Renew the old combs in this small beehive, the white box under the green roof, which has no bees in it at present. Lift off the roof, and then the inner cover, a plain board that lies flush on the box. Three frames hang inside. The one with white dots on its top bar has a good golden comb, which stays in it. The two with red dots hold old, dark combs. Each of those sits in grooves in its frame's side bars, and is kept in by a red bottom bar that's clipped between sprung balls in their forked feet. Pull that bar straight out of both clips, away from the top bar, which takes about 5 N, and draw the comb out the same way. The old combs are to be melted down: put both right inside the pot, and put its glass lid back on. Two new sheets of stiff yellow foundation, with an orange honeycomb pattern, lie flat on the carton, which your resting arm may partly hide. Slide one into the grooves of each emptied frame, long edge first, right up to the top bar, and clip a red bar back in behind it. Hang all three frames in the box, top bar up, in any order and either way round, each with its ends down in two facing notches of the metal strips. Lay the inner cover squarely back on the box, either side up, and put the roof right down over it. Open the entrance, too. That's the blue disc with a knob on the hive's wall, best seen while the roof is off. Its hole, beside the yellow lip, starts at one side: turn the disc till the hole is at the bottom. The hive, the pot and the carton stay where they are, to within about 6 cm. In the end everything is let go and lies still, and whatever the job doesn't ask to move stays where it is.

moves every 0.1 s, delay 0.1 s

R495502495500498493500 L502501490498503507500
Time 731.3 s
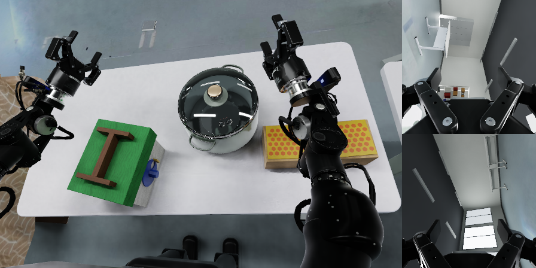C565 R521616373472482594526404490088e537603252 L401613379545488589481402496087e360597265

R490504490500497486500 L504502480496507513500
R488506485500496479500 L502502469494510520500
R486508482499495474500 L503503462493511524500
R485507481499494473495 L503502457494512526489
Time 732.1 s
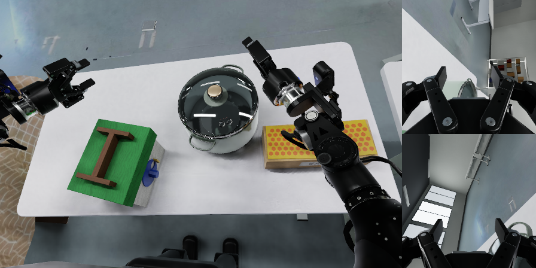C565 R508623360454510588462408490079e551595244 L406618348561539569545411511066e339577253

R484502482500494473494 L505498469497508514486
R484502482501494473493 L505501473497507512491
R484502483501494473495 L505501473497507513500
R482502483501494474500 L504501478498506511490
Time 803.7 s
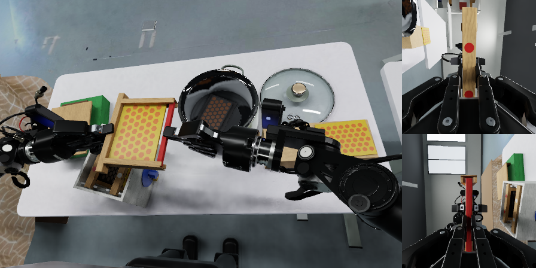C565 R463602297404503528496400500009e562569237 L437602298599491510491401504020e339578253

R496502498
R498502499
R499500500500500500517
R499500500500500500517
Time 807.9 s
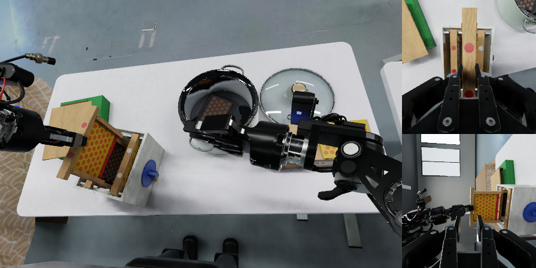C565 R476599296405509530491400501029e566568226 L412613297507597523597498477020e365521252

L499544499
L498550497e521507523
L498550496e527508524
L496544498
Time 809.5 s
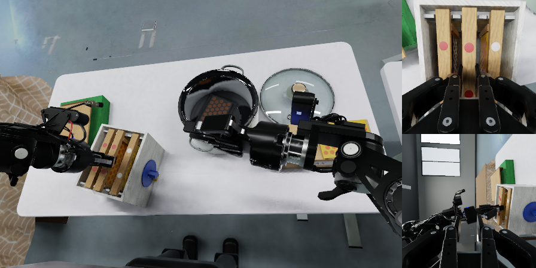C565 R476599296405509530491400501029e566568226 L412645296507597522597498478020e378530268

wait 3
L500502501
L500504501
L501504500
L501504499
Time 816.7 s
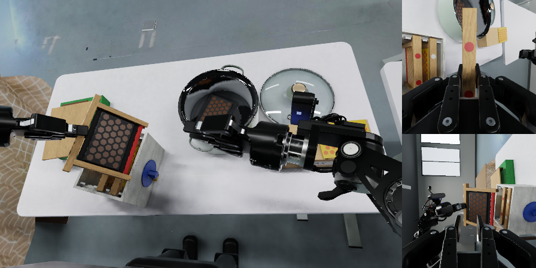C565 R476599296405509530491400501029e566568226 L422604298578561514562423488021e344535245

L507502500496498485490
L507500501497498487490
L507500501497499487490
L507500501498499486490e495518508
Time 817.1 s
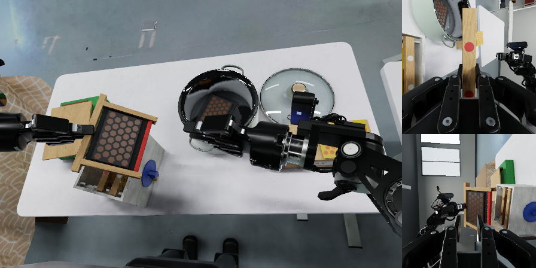C565 R476599296405509530491400501029e566568226 L425603298589544513545411493021e342541248

L507501501498499487490e494521507
L506500501497498487490
L506500501497498486490
L506501500497499487490
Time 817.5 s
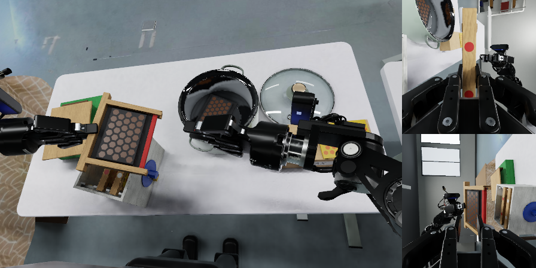C565 R476599296405509530491400501029e566568226 L428603298596525514526404496021e340549251

L506502499497499488490e493529503
L506500500497499488490
L505501500497499488490
L506501501497498486490
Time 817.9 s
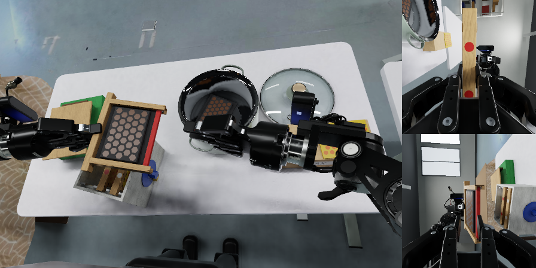C565 R476599296405509530491400501029e566568226 L431602298599509513510400499021e338561252

L508501500496498484490
L506502499496499487490
L504502499497499491490
L502501500499499495490
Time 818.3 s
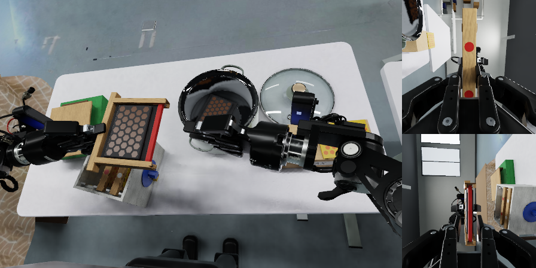C565 R476599296405509530491400501029e566568226 L433602298599493515492400503021e337574250

hold
hold
hold
hold
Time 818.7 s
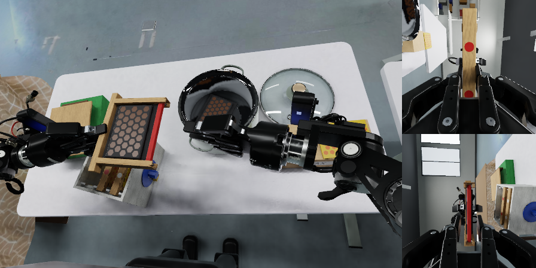C565 R476599296405509530491400501029e566569227 L433602298598491515491401503021e337577249

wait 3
R488502500500499501500
R477503500500499502500
R470504499500498503500
R470504499500498503500
R474504499
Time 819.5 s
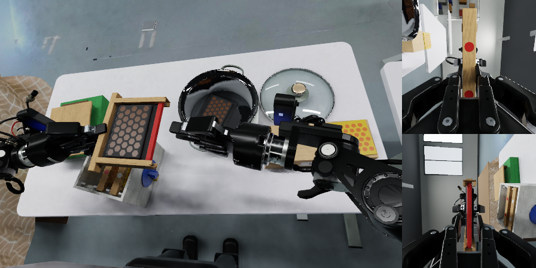C565 R466601297404506529494400500029e564572231 L433602298598491515491401503021e337577249

R479503499
R484502500
R486501501
R491500501
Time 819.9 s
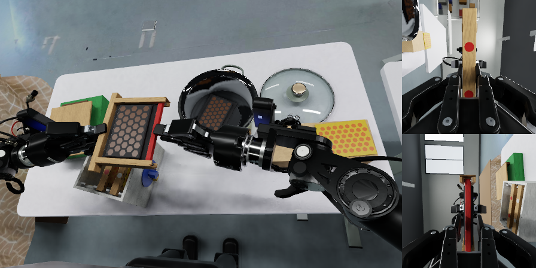C565 R460602297404505528495400501029e562574235 L433602298598491515490401503021e337577249

R496500500
R499500500501500500471
R500500500501500500471
R500500500500500500482
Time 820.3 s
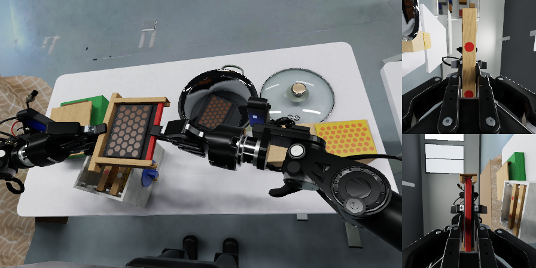C565 R458601297404505528495400500009e562575236 L433602298598491515491401503021e337577249

R500500500500500500491
R500500500500500500491
R500500500500500499491
R504500500
R508499499
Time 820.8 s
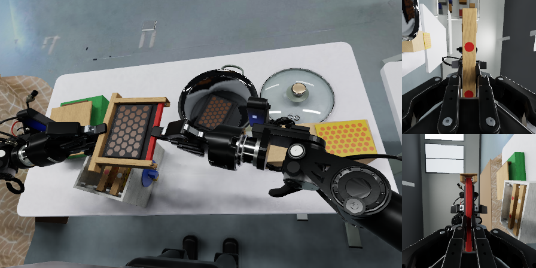C565 R459601297404505527495400500009e562575236 L434602298598491515491401503021e337577249

R514499499
R518499499
R518499500
R516499500
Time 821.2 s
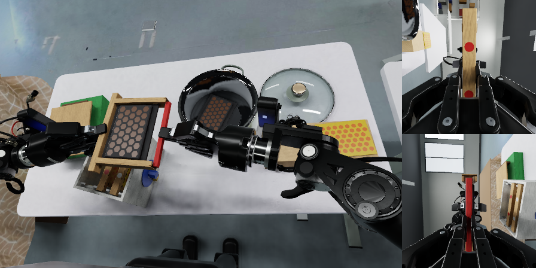C565 R464601296404505527495400500009e563573233 L434602298598491515490401503021e337577249

R510500500
R505501501
hold
hold
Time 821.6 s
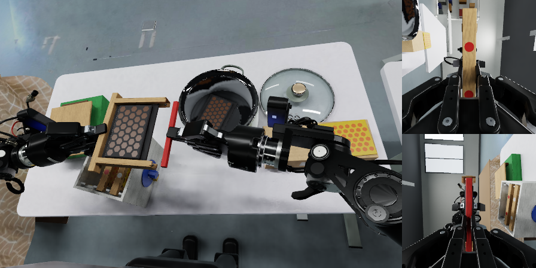C565 R467601296404506528494400500009e564572231 L434602298598491515490401503021e337577249

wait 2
R507514496499501493491
R514527492498502486491
R521541489497501479491
R525548487497500474491
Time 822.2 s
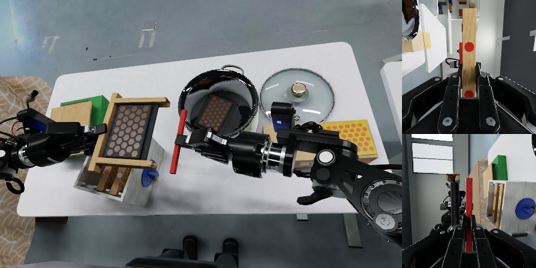C565 R472612293407524528476403503009e565569228 L434602298598491515490401503021e337577249

R525551486496499473491
R523549486496498473491
R522548486497498473491
R521547487497499474491
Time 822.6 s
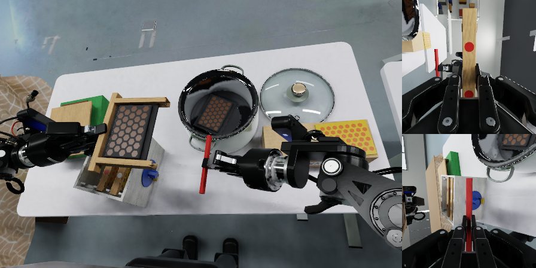C565 R482634286424560523440420509009e565566227 L434602298598491515490401503021e337577249

R520546489497500474491
R517545490497500473491
R514543494497499473491
R512543498497498474491
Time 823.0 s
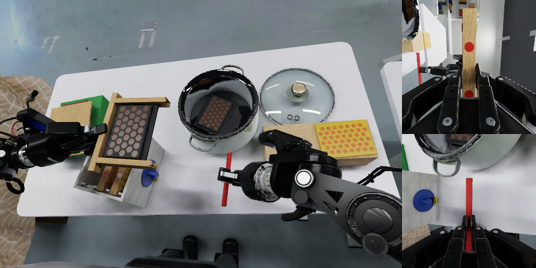C565 R492654283454586520414451514009e563568233 L434602298598491515490401503021e337577249

R506533501498497480491
R502524502499497486491
R503520503500497488491e480496529
R504520503499497488491e475489532
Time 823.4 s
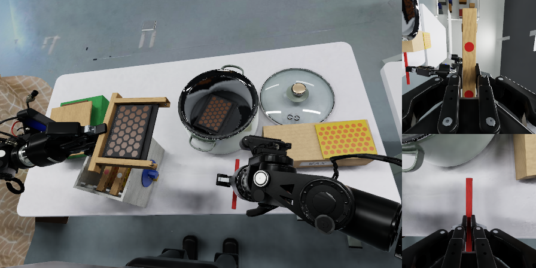C565 R497667282476596516404474513009e555570246 L434602298598491515490401503021e337577249

R503519510501496486491
R504523511501496483491
R501525505500497488491e459495533
R497522507501497493491
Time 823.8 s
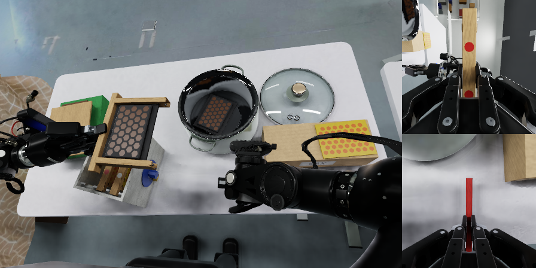C565 R500677284495599515401494510009e544569258 L434602298598491515490401503021e337577249

R498518504501498497491
R499515500
R500509498e488498507
R500503499e489494506
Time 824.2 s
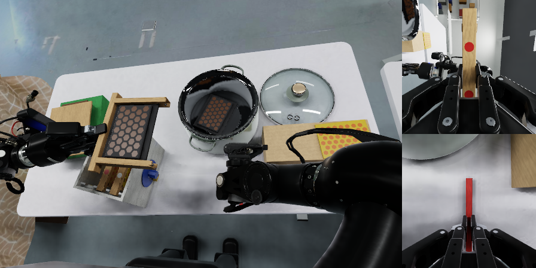C565 R500683285497599515400496509009e538570262 L434602298598491515490401503021e337577249

R499499503501499499517
R499499502500500500517
R500500501500500500514
hold
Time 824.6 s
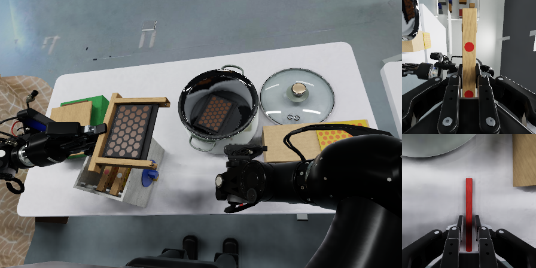C565 R499683285497599515400496508024e536569263 L434602298598491515490401503021e337577249

hold
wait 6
R499486500500501502500
R498472500501501504500
R493464503502501512500e517467485
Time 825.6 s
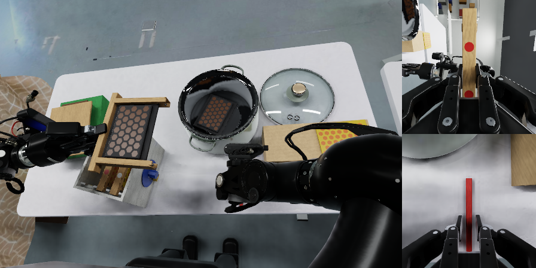C565 R499678285495599516401494508024e539565261 L434602298598491515490401503021e337577249

R490463504503501519500e525468477
R490457507504502524500
R489453507504503527500
R490452507504504527506
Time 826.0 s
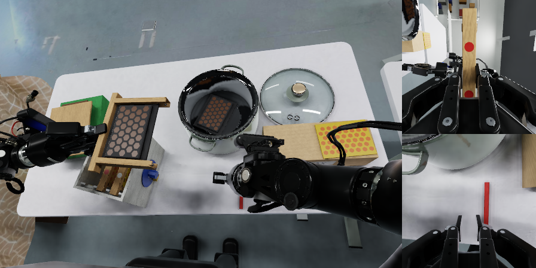C565 R492662286463591520408461508024e549556250 L434602298598491515490401503021e337577249

R488451508504503528506
R487449508504502528507
R488448509503503528500
R486445508503502527505
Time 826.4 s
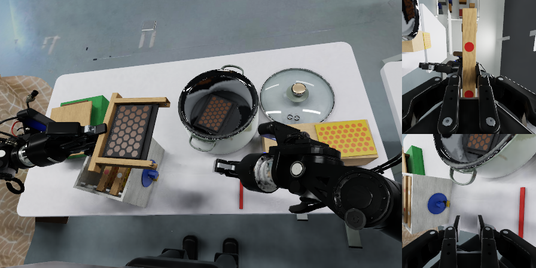C565 R485640289430567525432427506032e559554237 L434602298598491515490401503021e337577249

R484443509503502527500
R485455508502502522500
R489468505501502516500
R489473503501501514500
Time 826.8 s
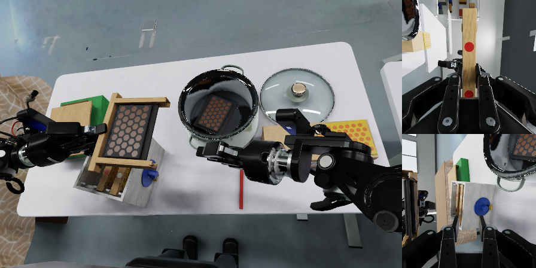C565 R478621292413541529458409504035e562555232 L434602298598491515490401503021e337577249

R488472504502501514500
R484467505501501517500
R480462506501501521500e502515504
R479470505501500518500e501518506
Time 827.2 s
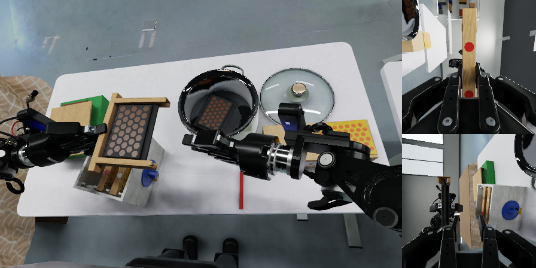C565 R471605295407516532483402499035e562557234 L434602298598491515490401503021e337577249

R482483502499500513500
R473494502499500507500
R464499503
R464503500e492516518
